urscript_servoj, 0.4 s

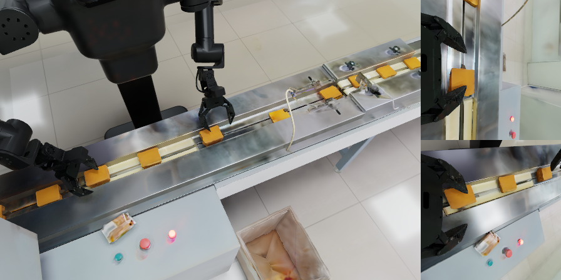R joints -17 -82 80 -119 -28 17 4, 177 -269 69, 17 39 -90, 93 -37 2, 91. L joints 60 25 -6 -114 23 2 15, 142 275 50, 67 0 -74, 1 -100 1, 94. Camera 748 -39 1087, -48 21 -85, 40 92 0
servoj([-0.3019, -1.4285, 1.3957, -2.0800, -0.4938, 0.2912, 0.0615]) # right
rq_move(10) # right
servoj([1.0536, 0.4410, -0.0999, -1.9881, 0.3971, 0.0384, 0.2668]) # left
rq_move(1) # left

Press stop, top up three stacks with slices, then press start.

servoj([-0.3305, -1.3684, 1.2927, -2.0553, -0.9214, 0.3307, -0.1921]) # right
rq_move(209) # right
servoj([1.0869, 0.5498, 0.0976, -1.8467, 0.5744, -0.0427, 0.0571]) # left
rq_move(0) # left
